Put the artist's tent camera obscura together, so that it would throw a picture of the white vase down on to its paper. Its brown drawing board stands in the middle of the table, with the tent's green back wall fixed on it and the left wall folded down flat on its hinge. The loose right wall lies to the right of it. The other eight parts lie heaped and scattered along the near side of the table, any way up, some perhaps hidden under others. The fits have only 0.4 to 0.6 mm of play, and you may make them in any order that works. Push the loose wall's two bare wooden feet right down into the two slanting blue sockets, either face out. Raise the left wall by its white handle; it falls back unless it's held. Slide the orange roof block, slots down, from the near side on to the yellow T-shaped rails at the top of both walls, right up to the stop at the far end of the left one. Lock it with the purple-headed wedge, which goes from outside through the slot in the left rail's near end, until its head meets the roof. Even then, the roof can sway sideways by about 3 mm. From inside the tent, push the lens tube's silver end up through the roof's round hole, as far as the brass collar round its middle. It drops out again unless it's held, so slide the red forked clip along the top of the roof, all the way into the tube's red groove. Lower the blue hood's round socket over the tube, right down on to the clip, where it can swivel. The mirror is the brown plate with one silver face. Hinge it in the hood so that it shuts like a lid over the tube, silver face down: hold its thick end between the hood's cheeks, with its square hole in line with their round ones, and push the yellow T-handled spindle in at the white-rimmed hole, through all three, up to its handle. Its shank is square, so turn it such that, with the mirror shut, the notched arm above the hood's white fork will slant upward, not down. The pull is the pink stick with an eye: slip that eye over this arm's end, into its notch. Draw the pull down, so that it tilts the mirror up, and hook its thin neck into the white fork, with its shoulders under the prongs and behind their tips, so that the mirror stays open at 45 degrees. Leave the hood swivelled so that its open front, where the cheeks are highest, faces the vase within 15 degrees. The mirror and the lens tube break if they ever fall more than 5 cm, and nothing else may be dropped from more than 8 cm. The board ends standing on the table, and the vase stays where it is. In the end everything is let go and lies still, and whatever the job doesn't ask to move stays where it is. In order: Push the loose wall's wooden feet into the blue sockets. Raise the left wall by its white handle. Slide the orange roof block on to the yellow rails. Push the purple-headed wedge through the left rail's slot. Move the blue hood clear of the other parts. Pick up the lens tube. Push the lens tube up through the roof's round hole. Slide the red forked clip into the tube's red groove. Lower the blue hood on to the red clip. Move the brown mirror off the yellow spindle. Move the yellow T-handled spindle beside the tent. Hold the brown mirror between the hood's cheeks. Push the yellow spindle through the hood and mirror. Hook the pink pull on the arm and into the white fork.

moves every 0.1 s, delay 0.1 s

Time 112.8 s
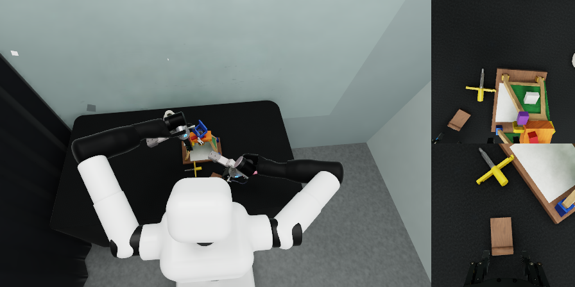C560 R508796376465590525550496587048e602705338 L470764400510598514473489596029e405669342

R502501498506508509500 L511533482499504505500e517507510
R501501498506507509500 L509534483499503505500e519506510
R502502497506507508500 L507533485500504505500
R502502497506507507500 L506531487500504505500
R502502496504506506500 L506528488499503504500
